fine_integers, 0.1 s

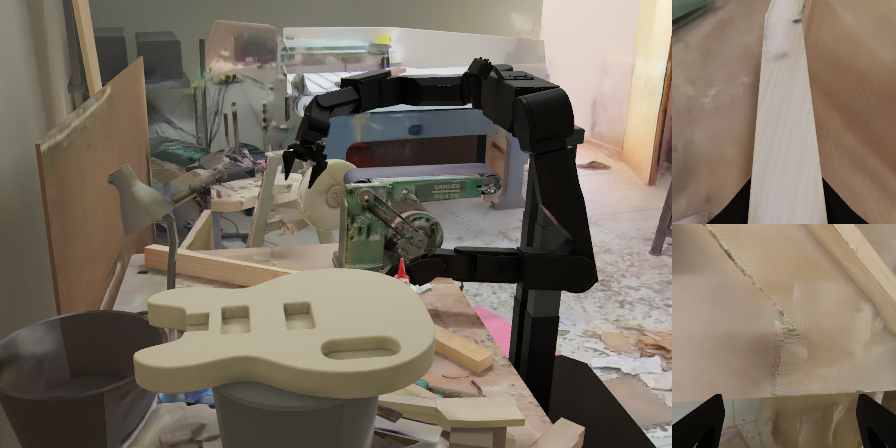R 553 -155 226, 32 41 -85, 90 14 41, 69. L 384 189 39, 84 -21 -50, -31 -94 -14, 30. Camera 650 1784 803, -10 -93 -34, -99 10 0
55317,-15476,22610,-18707,-23765,-8492,6948,38380,18914,3908,26272,-5347,15525,3049

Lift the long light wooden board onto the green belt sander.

55960,-14524,21564,-16700,-24863,-9288,7022,37870,18409,4347,25930,-7540,16225,0
